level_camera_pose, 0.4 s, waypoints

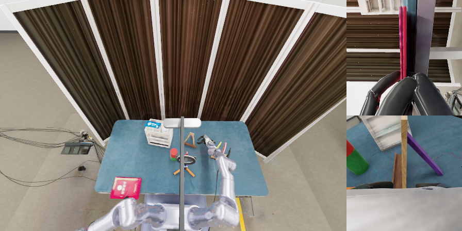R 226 1208 643, -87 47 18, 35 31 88, 33, tips -14 96 115, -32 119 142, -31 74 86, -43 74 67, -58 71 57. L -347 1286 210, 4 1 100, -1 100 -1, 6, tips 16 99 108, 42 103 136, 34 77 77, 47 83 63, 62 81 51. Camera 1289, 0 79 62, 100 0 0
R556802411413547518535531588033t500500500i500500500m500500500r500500500l500500500 L413822302504501600499600499006t500500500i500500500m500500500r500500500l500500500

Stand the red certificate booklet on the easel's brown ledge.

R556802411413547517535531588037t500500499 L413815302504501600499600499000
